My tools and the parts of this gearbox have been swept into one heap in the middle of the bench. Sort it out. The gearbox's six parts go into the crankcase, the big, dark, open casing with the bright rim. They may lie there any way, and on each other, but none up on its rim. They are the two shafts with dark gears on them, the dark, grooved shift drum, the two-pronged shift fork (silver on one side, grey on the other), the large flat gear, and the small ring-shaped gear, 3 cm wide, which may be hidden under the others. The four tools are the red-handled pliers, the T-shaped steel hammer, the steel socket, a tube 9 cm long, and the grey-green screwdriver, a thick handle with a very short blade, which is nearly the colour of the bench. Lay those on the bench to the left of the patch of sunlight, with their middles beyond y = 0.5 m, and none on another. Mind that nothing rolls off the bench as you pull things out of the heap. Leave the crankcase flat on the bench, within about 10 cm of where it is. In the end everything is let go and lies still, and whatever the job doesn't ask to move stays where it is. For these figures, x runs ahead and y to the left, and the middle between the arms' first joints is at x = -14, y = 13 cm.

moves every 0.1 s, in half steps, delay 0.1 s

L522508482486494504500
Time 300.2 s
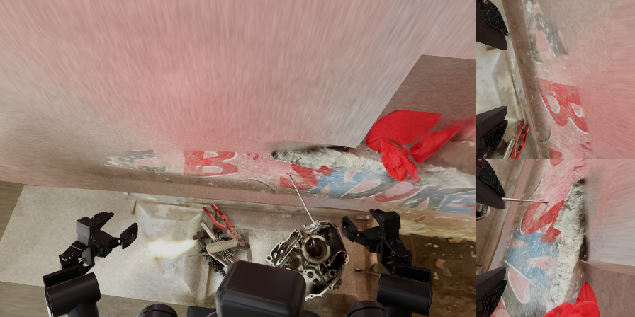C564 R598774330481559578597498524083e596759209 L405774326533557575592497462082e416751205

L542514466472490506500
L570516449460488510500
L578522441458486510500
L556506468472492506500
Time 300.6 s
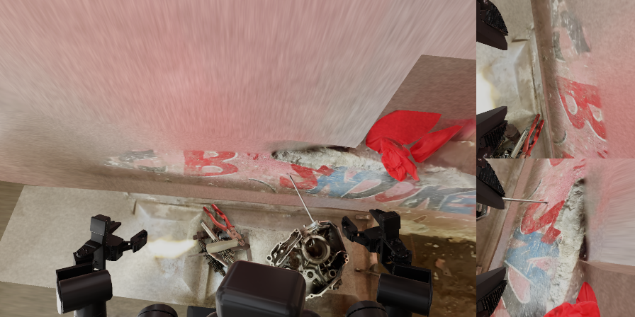C564 R598774330481559578597498524083e596759209 L414778318524574563596494472082e413750207

L552508464466490508500e386404545
L560510446452480510500e344328549
L591512415434474513500e331280573
L611514387418464515500e331248611
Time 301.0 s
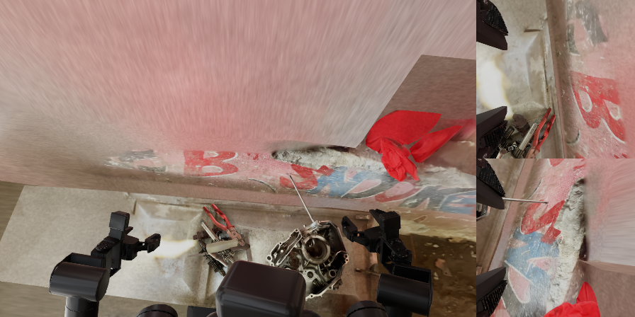C564 R598774330481559578597498524083e596759209 L422782316519581556596496473082e402742212

L623524357400452517500e349228661
L623540331382442521500e382202723
L599556319376438525500e424212751
L581568317376442529500e472240766
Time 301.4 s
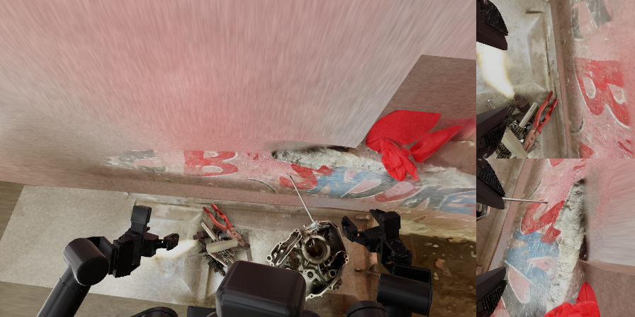C564 R598774330481559578597498524083e596759209 L438779313518587546597492477082e386716222

L545564340396454531500e500306718
L493550380428468533500e517374644
L474522446470488522500e514448556
L492506488494498504500
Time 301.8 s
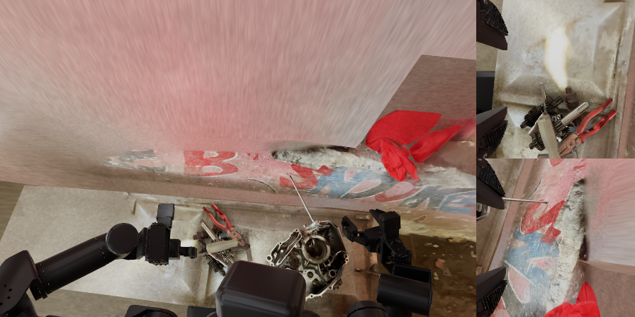C564 R598774330481559578597498524083e596759209 L447787293501600501600499502082e383688250

hold
hold
hold
hold
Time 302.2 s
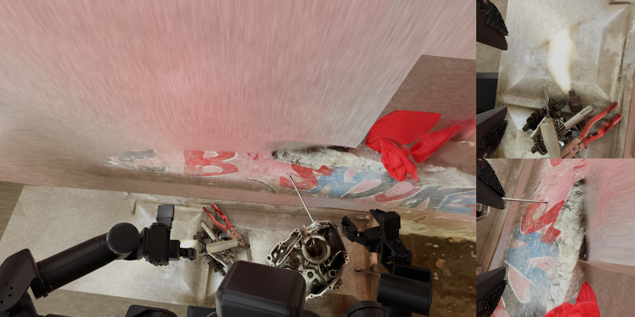C564 R598774330481559578597498524083e596759209 L446787292501600500600499502082e384687252

L540506500
L578512497
L614518485
L630522481
L616520481498506500500
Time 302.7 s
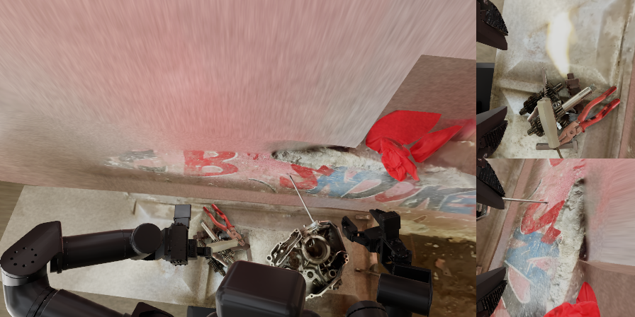C564 R598774330481559578597498524083e596759209 L462790293500600501600500504082e392681269

L594516483
L550508490
L518502492
hold
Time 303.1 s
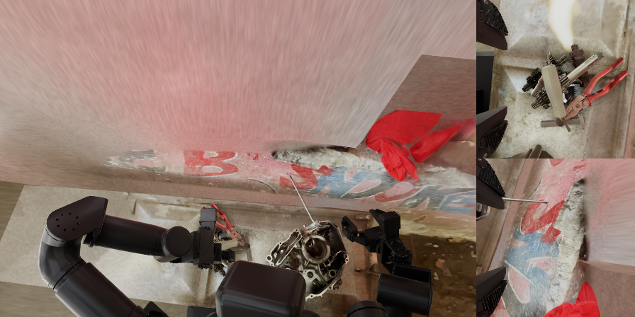C564 R598774330481559578597498524083e596759209 L477792291500600500600500501082e405681286

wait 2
L502502504498514502500
L504504510496528504500
L506506522496542504494
L506504528496550504494
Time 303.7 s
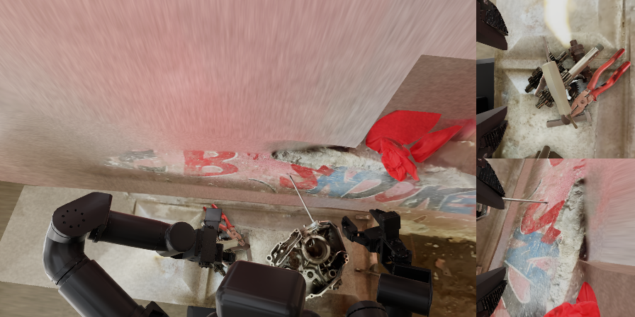C564 R598774330481559578597498524083e596759209 L478793290499600497599501488082e408680288

L506504532496552506491
L506504532496552506492
L508506532496554506491e558494534
L506506530496554506494e558498532
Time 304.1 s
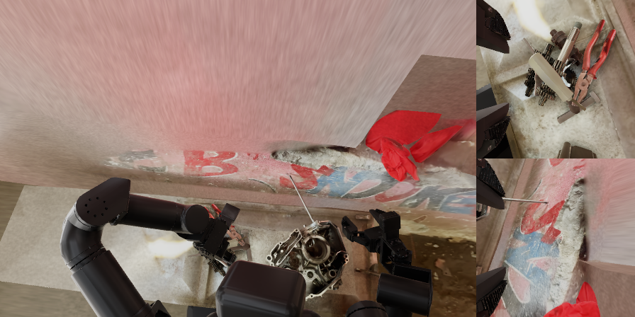C564 R598774330481559578597498524083e596759209 L479794295494600495588503452074e419676296

L510508526496554504492
L508508526494554504494
L508506526494554506492
L508506526496552506494
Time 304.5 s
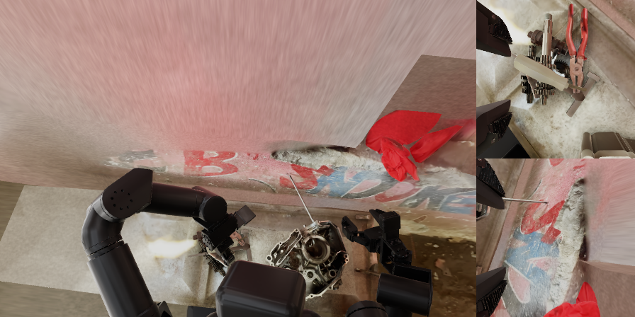C564 R598774330481559578597498524083e596759209 L481795300488599494563502422065e431676301

L508506524496550504492
L508506524494550504494
L508506520496540504494
L508504516498530504500
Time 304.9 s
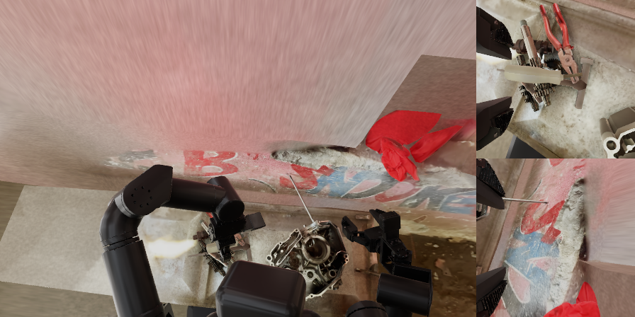C564 R598774330481559578597498524083e596759209 L482797304483598495532501405058e440678304

L502502506498516502500e504520504
Le494516502
hold
L498500504
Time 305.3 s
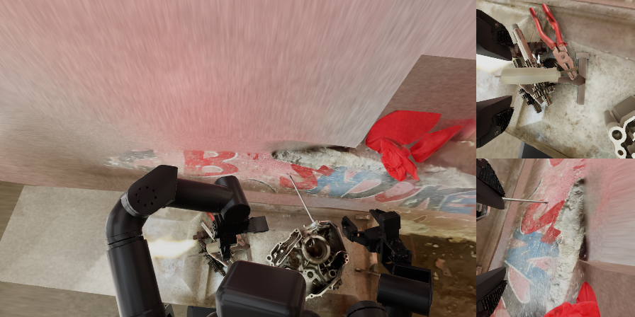C564 R598774330481559578597498524083e596759209 L483797305482598495522499402055e442681305

L498500506
L498500504
hold
hold
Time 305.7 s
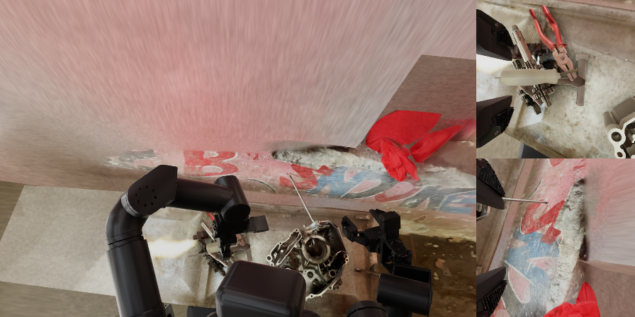C564 R598774330481559578597498524083e596759209 L483797305482598496522500402055e442682305

hold
L494528500502496500500
L488554500502494500500
L484562496
L486552494
L490540494e492544500
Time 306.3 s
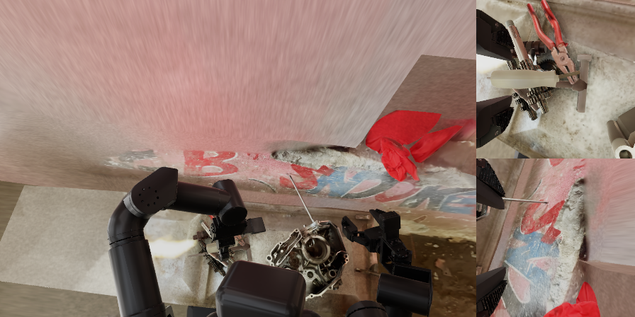C564 R598774330481559578597498524083e596759209 L481806306482598497524501403055e442687306

L492532494e490542500
L500518498498498500460
L502508500500500500460
L502502500500500500460
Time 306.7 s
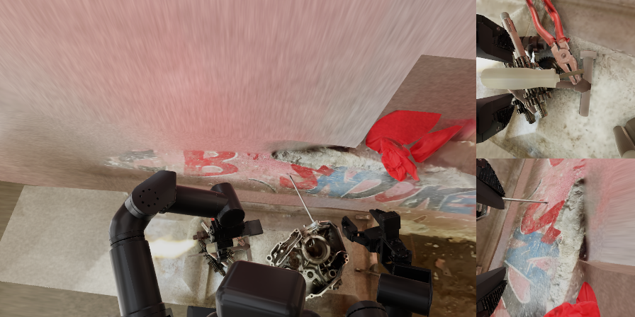C564 R598774330481559578597498524083e596759209 L479811305481598496525501403040e440693306

L502500500500500500469
L502500500500500500469
L502500500500500500469
hold
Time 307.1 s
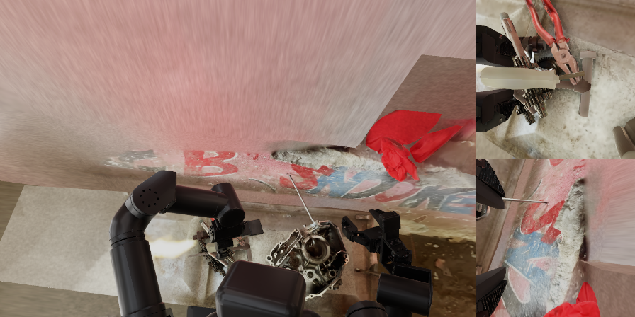C564 R598774330481559578597498524083e596759209 L479811305481598496525501403032e440692306

hold
L502478500
L500454500
L482440504502492498490
L460438506504484498490
L432456507506466496490
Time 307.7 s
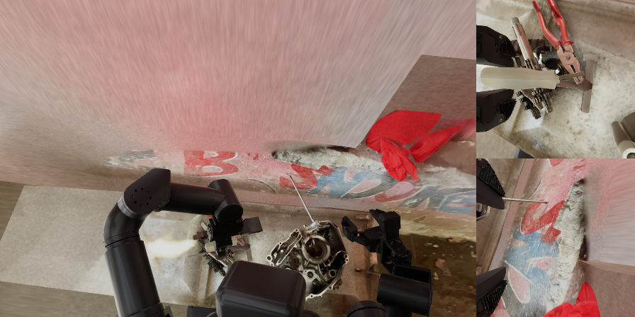C564 R598774330481559578597498524083e596759209 L477803305482598495529500404032e435688304

L414474507508454496490
L398486503506446496490
L398486501506446494490
L398486503506448494490
